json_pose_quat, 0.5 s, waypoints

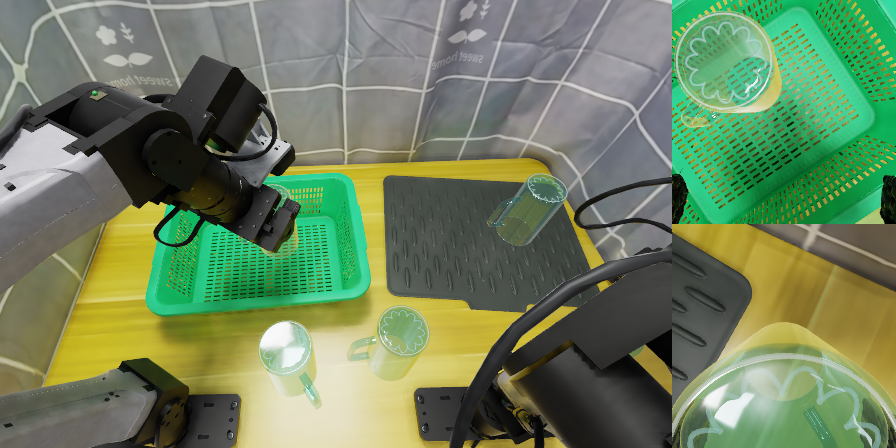R 109 -451 128, 11 -29 -95, -91 -42 2, 73. L 228 94 198, 36 -21 -91, -51 -86 0, 93. Camera -67 3 592, 59 -3 -81, -3 -100 2
{"right": {"position": [0.109, -0.451, 0.128], "rotation": [0.094, 0.834, -0.528, 0.126], "gripper": 0.073}, "left": {"position": [0.228, 0.094, 0.198], "rotation": [0.056, 0.942, -0.258, 0.207], "gripper": 0.093}}

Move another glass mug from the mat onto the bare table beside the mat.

{"right": {"position": [0.097, -0.485, 0.122], "rotation": [0.100, 0.811, -0.559, 0.139], "gripper": 0.067}, "left": {"position": [0.228, 0.093, 0.198], "gripper": 0.094}}
